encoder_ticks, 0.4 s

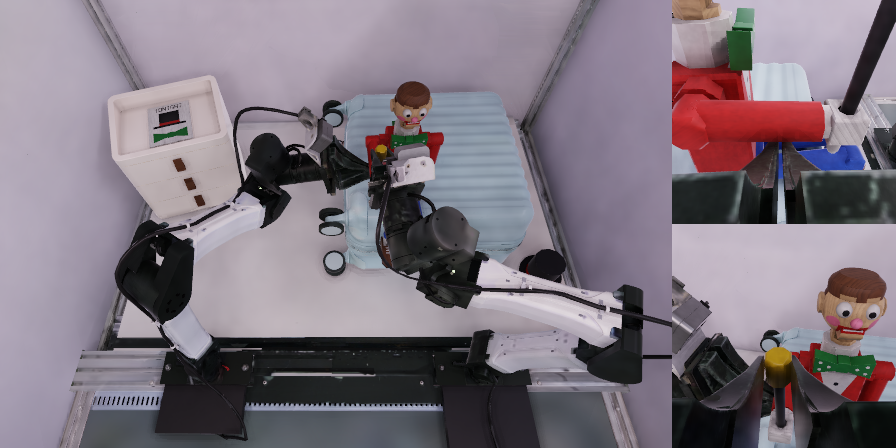R joints 69 64 61 29 56 -23, 245 -75 458, 95 18 26, 18 -98 2, 18. L joints -33 97 67 46 55 -15, 306 -65 341, 1 -99 16, -100 -1 1, 0. Camera -198 -24 971, 52 4 -85, 1 -100 -4
2829,2772,2736,2379,2680,1783,18,1674,3154,2811,2573,2675,1883,0

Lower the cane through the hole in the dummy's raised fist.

2822,2771,2697,2420,2673,1787,16,1674,3154,2811,2573,2675,1883,0
